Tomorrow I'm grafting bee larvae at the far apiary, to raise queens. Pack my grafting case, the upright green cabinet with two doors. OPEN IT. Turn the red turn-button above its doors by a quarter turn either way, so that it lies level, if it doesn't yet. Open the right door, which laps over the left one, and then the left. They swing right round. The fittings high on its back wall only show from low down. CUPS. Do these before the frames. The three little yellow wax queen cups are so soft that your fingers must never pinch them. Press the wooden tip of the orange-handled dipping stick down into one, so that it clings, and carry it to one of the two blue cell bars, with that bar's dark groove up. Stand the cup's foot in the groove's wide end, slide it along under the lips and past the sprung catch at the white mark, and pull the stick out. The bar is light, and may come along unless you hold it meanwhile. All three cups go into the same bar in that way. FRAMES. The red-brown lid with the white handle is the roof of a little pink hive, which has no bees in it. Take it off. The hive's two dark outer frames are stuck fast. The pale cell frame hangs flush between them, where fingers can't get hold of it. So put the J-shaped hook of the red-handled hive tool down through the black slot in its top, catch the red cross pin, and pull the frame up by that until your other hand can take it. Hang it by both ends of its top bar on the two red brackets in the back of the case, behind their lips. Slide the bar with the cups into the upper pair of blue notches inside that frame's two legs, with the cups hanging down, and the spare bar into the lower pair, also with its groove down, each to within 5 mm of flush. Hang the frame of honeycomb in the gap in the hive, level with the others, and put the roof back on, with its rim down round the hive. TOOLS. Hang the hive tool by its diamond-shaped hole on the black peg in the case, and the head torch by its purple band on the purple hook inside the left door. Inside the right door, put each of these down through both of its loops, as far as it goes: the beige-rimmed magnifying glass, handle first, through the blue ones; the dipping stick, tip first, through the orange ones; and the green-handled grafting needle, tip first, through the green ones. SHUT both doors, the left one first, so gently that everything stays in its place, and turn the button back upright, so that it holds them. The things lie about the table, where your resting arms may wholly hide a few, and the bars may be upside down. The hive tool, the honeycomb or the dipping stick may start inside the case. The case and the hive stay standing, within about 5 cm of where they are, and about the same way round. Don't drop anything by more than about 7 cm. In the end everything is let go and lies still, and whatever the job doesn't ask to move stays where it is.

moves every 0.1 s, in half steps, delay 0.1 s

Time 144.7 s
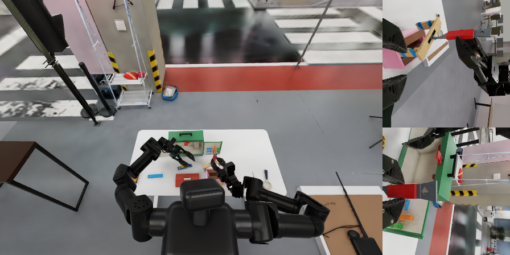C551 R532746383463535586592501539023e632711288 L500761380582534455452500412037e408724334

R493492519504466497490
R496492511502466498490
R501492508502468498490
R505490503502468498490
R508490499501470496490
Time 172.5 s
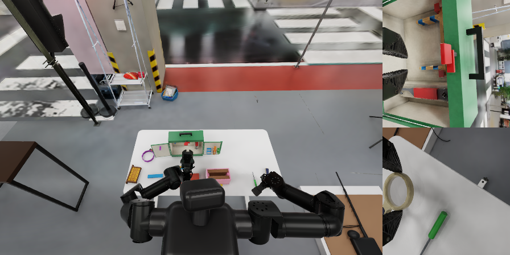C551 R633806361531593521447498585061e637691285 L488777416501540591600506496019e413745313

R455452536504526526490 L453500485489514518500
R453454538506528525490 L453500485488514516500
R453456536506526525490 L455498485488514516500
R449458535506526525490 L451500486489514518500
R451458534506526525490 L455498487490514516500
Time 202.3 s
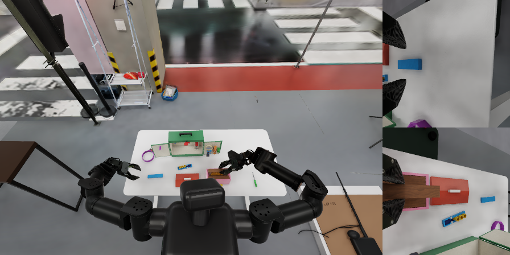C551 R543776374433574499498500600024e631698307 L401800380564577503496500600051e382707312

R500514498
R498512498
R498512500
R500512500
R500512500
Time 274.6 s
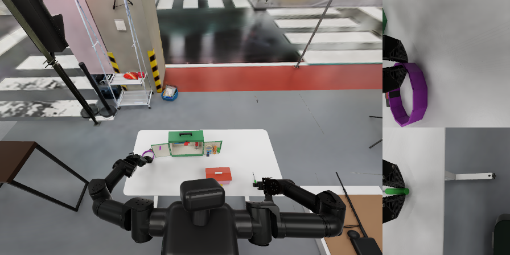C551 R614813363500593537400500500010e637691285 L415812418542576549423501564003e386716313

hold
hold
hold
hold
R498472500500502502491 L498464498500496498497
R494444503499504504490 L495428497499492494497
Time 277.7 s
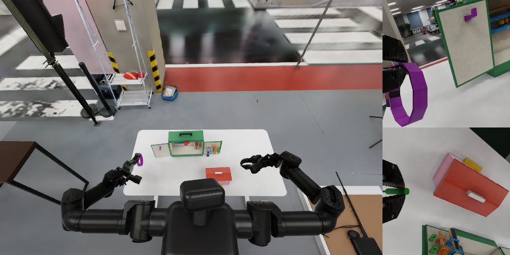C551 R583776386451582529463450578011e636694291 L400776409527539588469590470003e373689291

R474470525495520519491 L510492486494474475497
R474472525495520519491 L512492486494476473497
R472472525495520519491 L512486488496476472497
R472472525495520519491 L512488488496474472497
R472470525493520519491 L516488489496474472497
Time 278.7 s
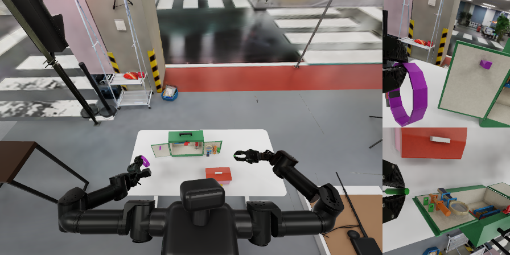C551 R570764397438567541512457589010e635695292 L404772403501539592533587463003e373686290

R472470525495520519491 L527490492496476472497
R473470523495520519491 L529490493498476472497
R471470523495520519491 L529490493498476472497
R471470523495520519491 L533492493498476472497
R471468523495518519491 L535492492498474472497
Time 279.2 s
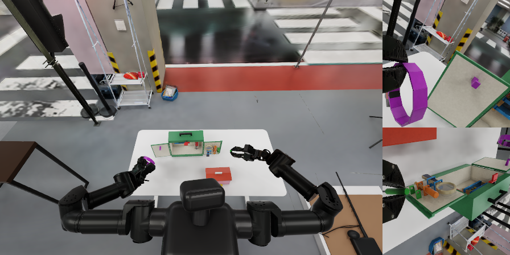C551 R563758403436559550536466587010e635696293 L409771400489544589561574471003e373689291

R473470523493518519491 L537494492496476472497
R474468525493520519491 L539494494496476472497
R471468523495520519491 L538494494498476472497
R471468523495518519491 L541496493498476472497
R471470521495518519491e493524509 L539496492498474472497
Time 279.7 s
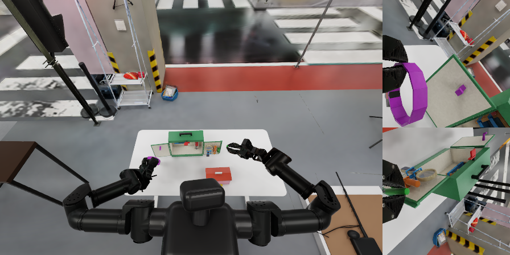C551 R557752409436551558557481580010e634698295 L416771397480551583583555486003e374695295

R471468523495520517491e493526509 L543496493497476470497
R473474521495518517491 L541498493498476472497
R473478521495516517491 L539496494498476474497
R477492518494514515491 L535498504496480476497
R478498516498512512491 L529498516496484478497e514542514
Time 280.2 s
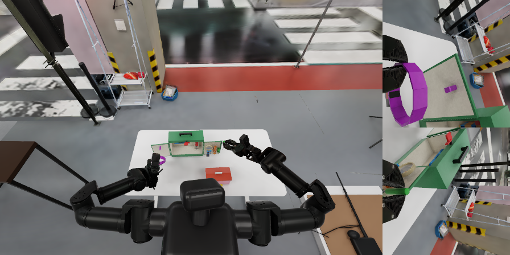C551 R551747414439545566572495569010e632703298 L425771395474560576594533506003e376702300

R488504512499508506491 L513498528500490488497e512536510
R493510505 L502504524
R497510505 L497506521
R499510504 L499500518
R498508502 L501500516
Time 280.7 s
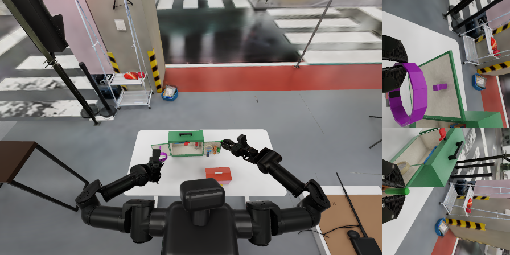C551 R548749416441543568575499566011e631707300 L427771400474562574596526512003e379708303

R496508503500500502490 L501500516
R496508503 L501500516
R496508503 L500500514
R498504500 L501500508
hold
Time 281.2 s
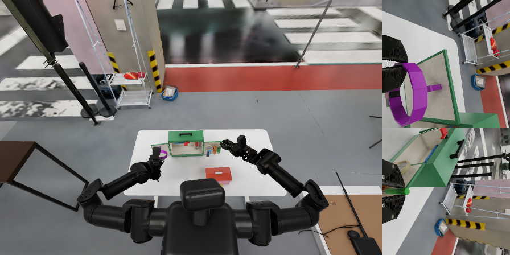C551 R548751417441543568575499566011e630709300 L427771404474562574596526512003e380710304

hold
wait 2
L499500518
L497500533502500500497
L496496535
L496498527
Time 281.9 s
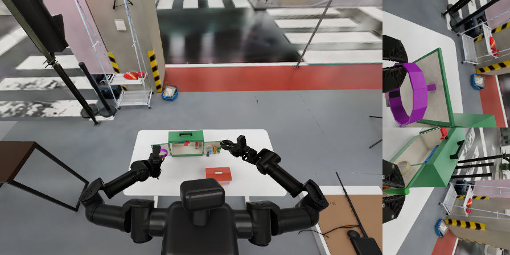C551 R547751417440542568575499566011e630709300 L427771408474562574596526511003e381711306

L496500523
L497500521
L497500517
L498498512
L498502511
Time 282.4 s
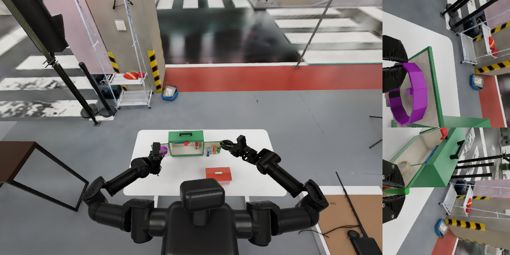C551 R547751417440542568575499566011e630709300 L426772413474562574596526512003e383713308

L500506512
L498506512
L499504506
hold
hold
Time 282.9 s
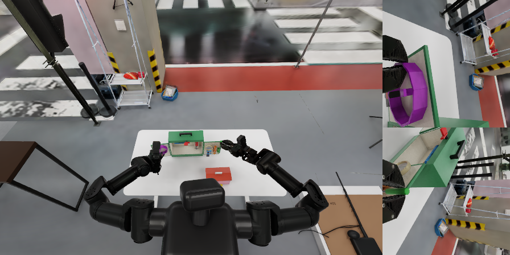C551 R547751417440542568575499566011e630709300 L426772415474562575596526512003e384714309

hold
L500506500
L500512500
L500512500
L498512498502500500497
L500514498
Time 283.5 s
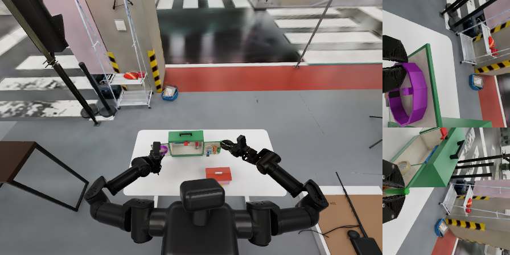C551 R547751417440542568575499566011e630709300 L426774415475561575596526512003e384715309

L497512496
L498508498
L500504498
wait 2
R497502505
R495506507498500502490
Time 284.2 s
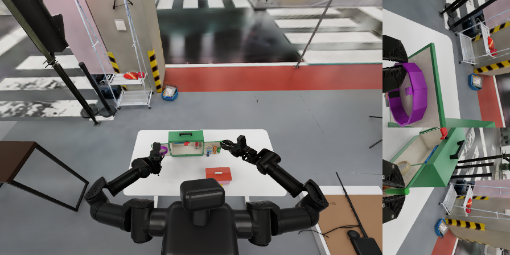C551 R548751417440542568575499566011e630709300 L426775415475561575596526512003e384715309

R493510507
R495514505
R494514503
R494512503
R494512503
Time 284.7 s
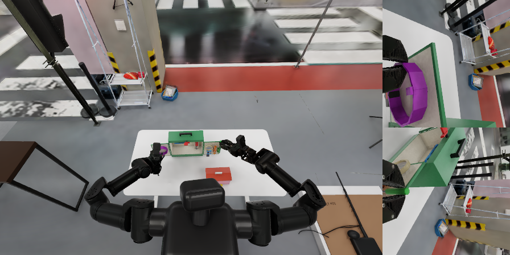C551 R547753418440542568575500566011e629711302 L426776415475561575596526512003e384715309

R494512503
R496514503
R498518500
R498520498
R500522498
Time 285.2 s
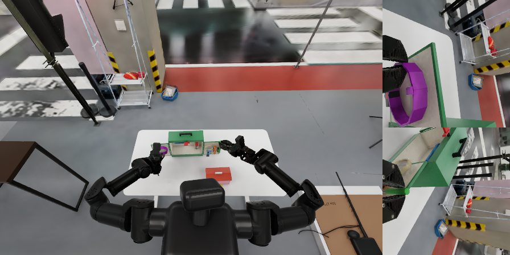C551 R546755419440542568575500566011e628712302 L426776415475561575596526512003e384715309

R498520498
R498520498
R498518498
R498520498
R498520498
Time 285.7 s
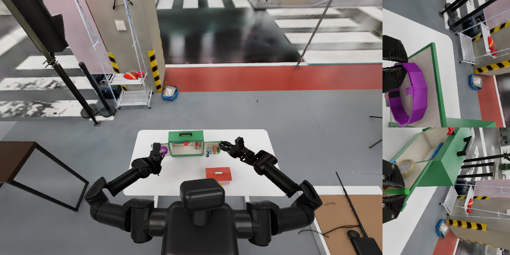C551 R546759419440542568575500566011e628714302 L426776415475561575596526512003e384715309

R498520498
R498518498
R498520498
R498520498
R498520498
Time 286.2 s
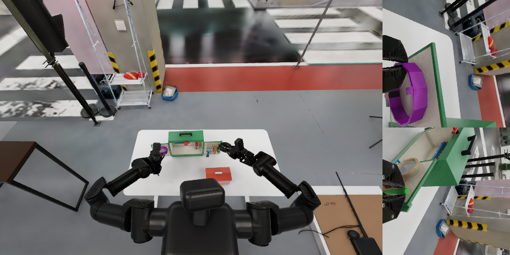C551 R546762419440542568575500566011e627715302 L426776415475561575596526512003e384715309

R498518498
R498520498
R498520498
R498520498
R498518498
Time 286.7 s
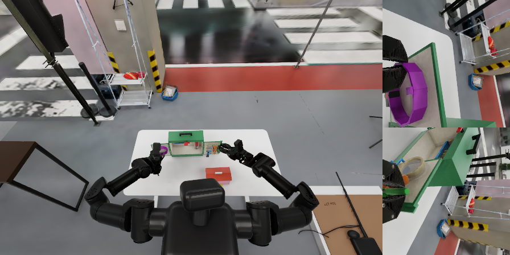C551 R546766419440542568575500566011e626717302 L426776415475561575596526512003e384715309

R498520498
R498520498
R498520498
R498512498
R498508498
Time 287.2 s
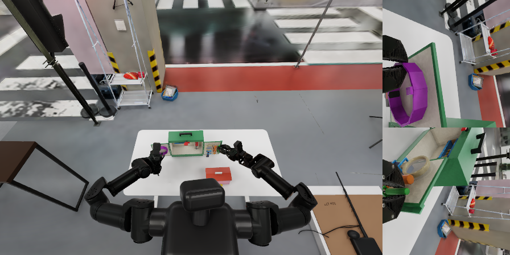C551 R546769419440542568575500566011e625718302 L426776415475561575596526512003e384715309

R498504498
R498504498
R498504498
R498504498
R498504498
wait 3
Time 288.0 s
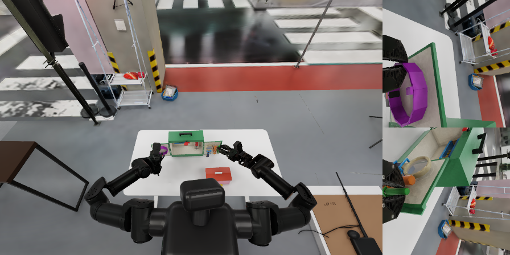C551 R546770419440542568575500566011e625719302 L426776415475561575596526512003e384715309

hold
R500500500500500500514 L500500500500500500514
R500500500500500500510 L500500500500500500513
R500500500500500500508 L500500500500500500511
hold
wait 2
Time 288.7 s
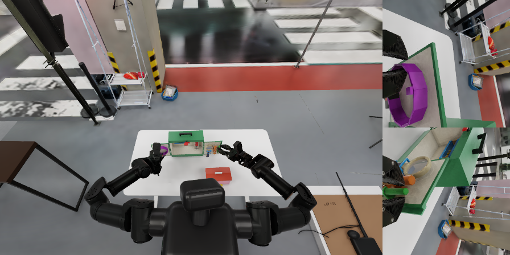C551 R546770419440542568575500566019e626718301 L426776415475561575596526512015e383715309

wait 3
R514490484 L509482478
R529480467 L515462455
R537474466 L520456450
R530464471495504495500 L519442477495506495500
R524454474489508492500 L520428501491512491500
R500440502484510488495 L509424533494512491494
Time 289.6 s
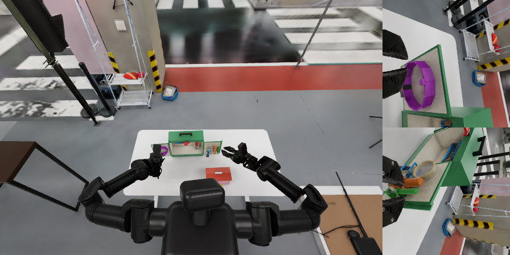C551 R552766411443546567577502564019e630711298 L430767406478565573597524508015e381710307

R480440528477514485495 L507444543494512491494
R462436543477514485492 L501456546492510491494
R465440546477514485494 L504456548492510491500
R469452546475516486494 L504464548492510489500
R469458548475516486500 L506474548492510489500
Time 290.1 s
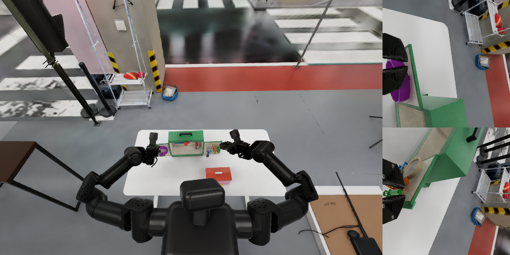C551 R548756417460569560585505552011e622710315 L432755415491572569599516495007e382705313

R467472544473516484500 L506478548492510489500
R471480543473516484500 L510480547490512489500
R474492541473516486493 L507488543490510489493
R481500535478514487493 L508496537492508491493
R484504527482512489500 L505502530495508493500
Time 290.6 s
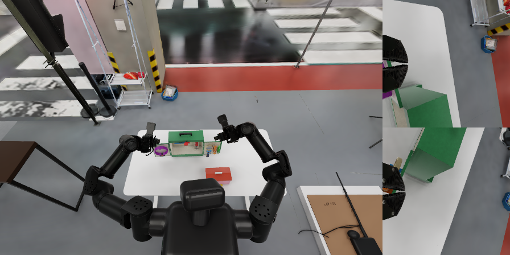C551 R540751427478586546592504538002e601704341 L433752425505578562598507484002e386705322

R489504520487510492500e457452533 L506502523495506495500
R492504515489506494500e467456524 L503500518495504495500
R498504514491506493500 L507500515497504494500
R492504511491506495500 L503500516
R494504511493504495500 L504502514497504496500
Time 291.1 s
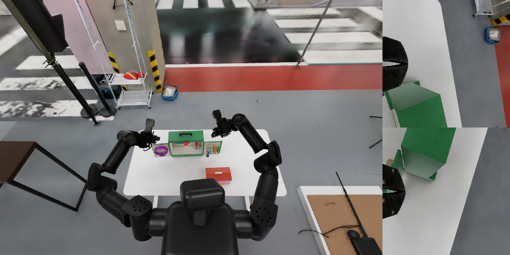C551 R537753431486592537595502531000e589695350 L434753430511580559598502479000e389704327

R496502511493504495500 L506502511495504497500
R496500511493504495500e470464513 L502500512
R499500506e485472507 L505498507
R507496505 L502498502
L502498502
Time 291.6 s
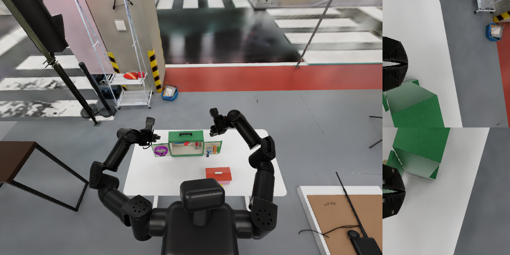C551 R535754433490594532596500529000e582690353 L435754432513581557597501478000e391704329

hold
hold
hold
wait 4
L500530500500502498500
L502560500
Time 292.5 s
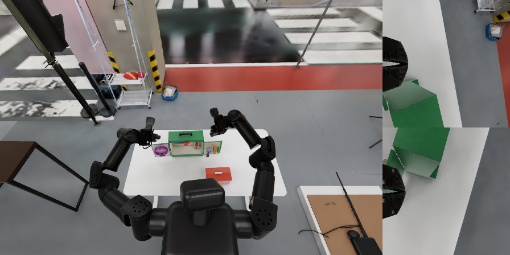C551 R536754433490594532596500528000e582689353 L435754433513581558597500477000e391704329

L499556494
L501534480
L500518474
Re508486499 L496514474
Re508484499 L493506481
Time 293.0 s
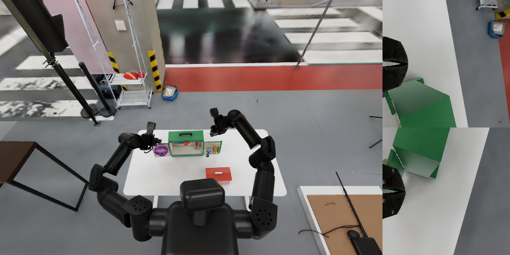C551 R535754433490594532596500528000e582689353 L435763430514581557597499477000e389707325

L490500475
R498502498 L488500465
R496502499 L492504449
L496506436
L509508430
